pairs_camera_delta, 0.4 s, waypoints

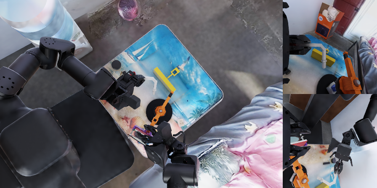R 7 164 1199, -69 -34 63, 69 -57 44, 38. L 1 -75 1312, 70 -38 61, -12 77 62, 12. Camera 1497, 0 -12 -99

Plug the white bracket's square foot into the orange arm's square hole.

R: position x=+27 y=-56 z=+8 rotation rx=-2.8 ry=+4.3 rz=-14.7 grip=-1 | L: position x=-10 y=+40 z=-25 rotation rx=+10.8 ry=+0.7 rz=+11.1 grip=-12
